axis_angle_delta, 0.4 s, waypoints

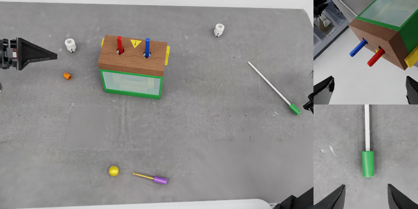R 319 -483 80, 21 12 -97, 48 -88 -1, 39. L 369 204 235, 22 -87 -43, 56 48 -68, 70. Camera 1 4 704, 46 -7 -89, -4 -100 5

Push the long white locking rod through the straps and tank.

right position: 1.5 0.5 -6.7; rotation: -0.42 0.54 0.73 0.8; gripper: 3.8
left position: 0.0 0.0 0.0; rotation: 0.38 -0.80 -0.46 0.1; gripper: 7.0
